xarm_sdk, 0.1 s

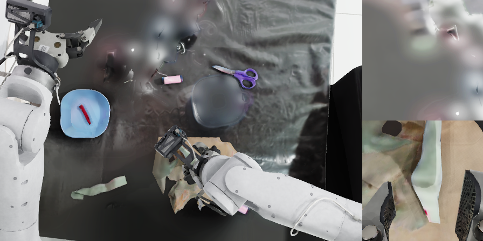R 335 -21 51, 23 33 -91, 82 -58 0, 46. L 561 251 333, 96 -14 -24, -15 -99 -2, 121. Camera 224 -5 1129, 19 2 -98, 12 -99 0
right.set_servo_cartesian([335.1, -21.0, 50.5, -180.0, -24.0, 54.9])
right.set_gripper_position(327)
left.set_servo_cartesian([560.6, 250.7, 332.9, -176.1, -76.4, -12.3])
left.set_gripper_position(850)

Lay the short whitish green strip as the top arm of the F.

right.set_servo_cartesian([333.3, -21.7, 43.7, -180.0, -23.9, 55.0])
right.set_gripper_position(337)
